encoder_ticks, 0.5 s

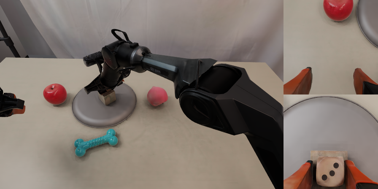R joints 46 140 -121 0 48 6, 426 118 80, 35 31 -88, 64 -77 -1, 39. L joints 19 67 -35 -9 36 18, 257 334 162, 50 0 -87, 0 -100 0, 50. Camera -16 -11 499, 70 -1 -71, 1 -100 2
2572,3641,666,2045,2589,2118,39,2265,2810,1646,1948,2459,2248,50

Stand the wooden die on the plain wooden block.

2574,3634,669,2039,2594,2121,60,2265,2810,1646,1948,2459,2248,50
